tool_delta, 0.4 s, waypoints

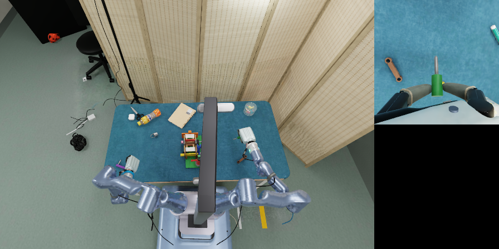R 341 1182 572, -14 96 24, -23 -27 94, 15, tips -6 77 131, -4 117 139, -12 86 85, -30 86 81, -49 91 78. L -410 1321 423, -47 86 17, 34 0 94, 30, tips -8 68 135, -6 122 142, 5 86 85, 23 87 81, 41 93 78. Camera 1403, -1 87 49, 100 1 0

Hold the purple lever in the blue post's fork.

R508484466499488479485t500500500i500500500r500500500l500500500 L496482530500500499498t500500500i500499500m500500500
